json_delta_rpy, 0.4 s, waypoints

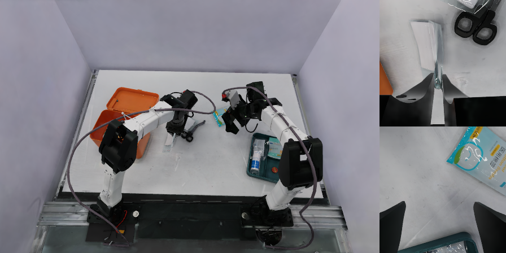R 375 -181 120, 34 53 -78, 83 -56 -1, 85. L 334 72 78, 28 4 -96, -27 -96 -11, 9. Camera -165 0 978, 51 1 -86, 2 -100 0

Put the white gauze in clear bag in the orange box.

{"right": {"position": {"x": 0.9, "y": 2.2, "z": -0.8}, "rotation": {"roll": 0.0, "pitch": 0.1, "yaw": -0.2}, "grip": 1.00}, "left": {"position": {"x": 9.2, "y": -7.8, "z": 86.5}, "rotation": {"roll": -4.4, "pitch": -4.6, "yaw": 0.8}, "grip": 0.00}}
